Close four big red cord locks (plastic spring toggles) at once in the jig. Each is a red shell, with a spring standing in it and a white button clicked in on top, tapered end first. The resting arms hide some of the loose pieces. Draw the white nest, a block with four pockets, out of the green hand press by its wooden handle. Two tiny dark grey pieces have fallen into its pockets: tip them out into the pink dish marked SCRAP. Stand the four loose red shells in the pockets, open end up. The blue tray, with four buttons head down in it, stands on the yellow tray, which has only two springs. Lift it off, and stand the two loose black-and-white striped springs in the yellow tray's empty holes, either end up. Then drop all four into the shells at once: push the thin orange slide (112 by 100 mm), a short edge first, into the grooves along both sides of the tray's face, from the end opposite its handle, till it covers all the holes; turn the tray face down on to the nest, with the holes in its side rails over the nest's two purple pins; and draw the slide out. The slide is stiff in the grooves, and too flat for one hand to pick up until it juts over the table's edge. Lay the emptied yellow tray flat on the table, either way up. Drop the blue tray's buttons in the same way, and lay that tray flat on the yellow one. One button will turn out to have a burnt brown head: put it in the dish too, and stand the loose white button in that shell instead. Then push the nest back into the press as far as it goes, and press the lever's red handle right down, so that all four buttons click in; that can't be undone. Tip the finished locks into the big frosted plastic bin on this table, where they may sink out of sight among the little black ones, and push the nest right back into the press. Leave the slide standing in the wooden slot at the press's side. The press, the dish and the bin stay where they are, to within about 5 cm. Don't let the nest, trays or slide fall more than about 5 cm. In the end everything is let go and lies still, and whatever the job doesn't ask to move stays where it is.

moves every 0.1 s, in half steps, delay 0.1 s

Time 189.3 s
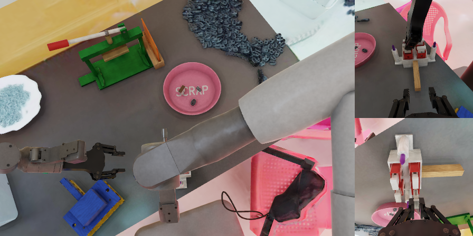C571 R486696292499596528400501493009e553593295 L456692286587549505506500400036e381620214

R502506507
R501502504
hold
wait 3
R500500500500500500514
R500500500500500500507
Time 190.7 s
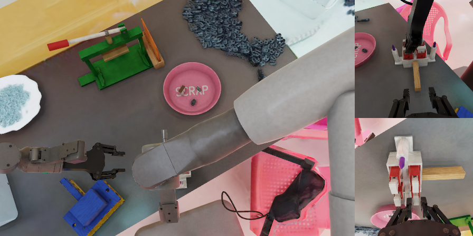C571 R486696292499596528400501493016e553589294 L456692286587549505506500400036e381620214

R523448514500500500524
R546458526500500500524e555452481
R557464530500500500517e563452477
R562472534 L513506500
R566484536 L525514500
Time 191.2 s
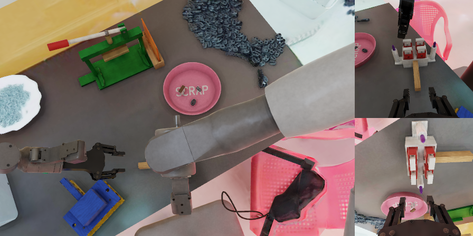C571 R496686298499596528400501493039e564582290 L457692286587549506506500400036e381620214

R567492534 L533520497
R545494522 L523516495
R545496522 L528518497
R556498528 L539526499
R567498534 L546530495500500500500
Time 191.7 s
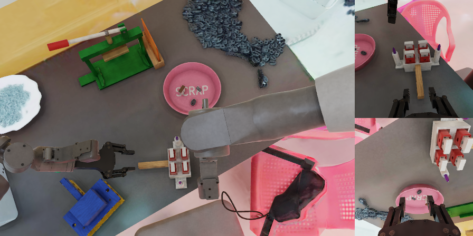C571 R510685305499596528400501492039e579581286 L464696287587549506507500400036e382622217

R545498522 L532522494
R545500522e557530482 L530520493
R556500528e572540476 L535524497
R566504529 L541528497
R545502522 L528522497
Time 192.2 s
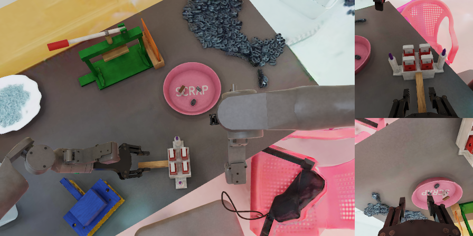C571 R524685312499596528400502492039e595587280 L473701287587549506507501400036e385625222

R547500525 L518522496
R557498530e556544467 L518526498
R566500536e562552460 L520528496
R543504521 L514522496
R538502519 L510516497
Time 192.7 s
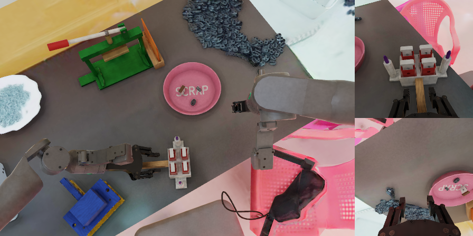C571 R537685319499596528400501493039e606594272 L478706287587549506507501400036e387628225

R540498520 L507512498
R539498522 L505510498e503514497
R530498517e522526480 L505510498e501514496
R525498513e518526485 L504506499
R520502509 L503506499
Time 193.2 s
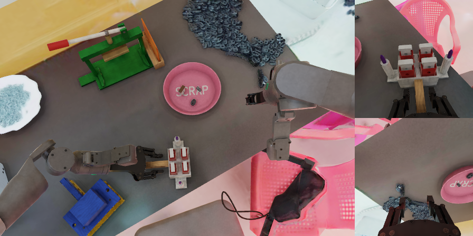C571 R544684323499596529400501492039e611598268 L479708287587549506507500400036e388630225

R516502508 L503506499
R513500506 L503506499
R513500506
R514498507
R516498510
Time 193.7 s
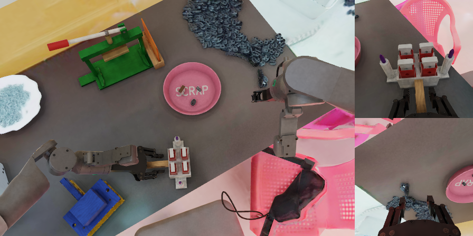C571 R548684325499596528400501493039e613600266 L480709287587549506507500400036e388630225

R510498508
R503500503 L500500500500500500464
R502500501 L500500500500500500464
L500500500500500500476
L500500500500500500486
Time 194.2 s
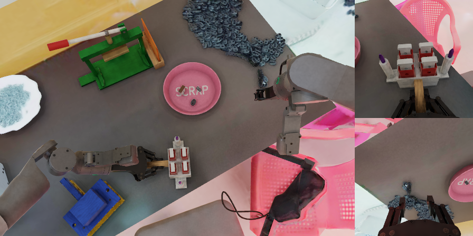C571 R549684326499596528400501493039e614601265 L480709287587549506507500400015e388630225

L500500500500500500486
L500500500500500500486
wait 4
L500478500500498500490
L499458502500496500490
L498450512503480499490
L497458520503466499490
L495468520501462498490
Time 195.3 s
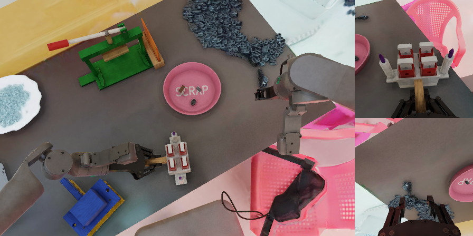C571 R549684326499596528400501493039e614601265 L478703290584551518521500402015e385627220

L496470524501462498490
L492474529501462498490
L494478530501464498490
L493482533501462498490e494516475
L491482537499462496490e496520480
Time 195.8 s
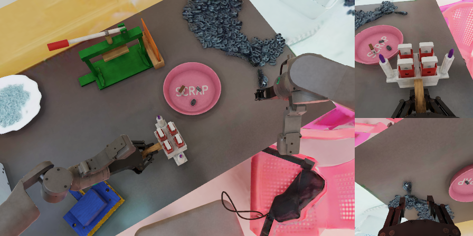C571 R549684326499596528400501493039e614601265 L475699297574551544551501414015e381627213

L491484539499462496490
L487488542501462498490
L489490543501464498490
L491492544501464498490
L490494547501462498490
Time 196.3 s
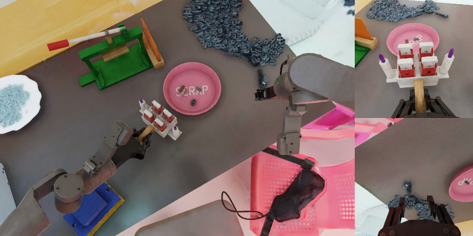C571 R549684326499596528400501493039e614601265 L469697310551550570580500441015e383632213

L490496547501462498490
L489498549501462498490
L487500550501462498490e530544529
L486502552501462498490e536546531
L486504552501462498490
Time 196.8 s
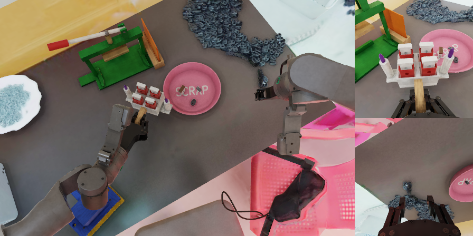C571 R549684326499596528400501493039e614601265 L465698322526550582595500469015e388639220

L487506550503462499490
L485506550503462499490
L486510546501462498490
L486508546501462498490
L496504528501478498490
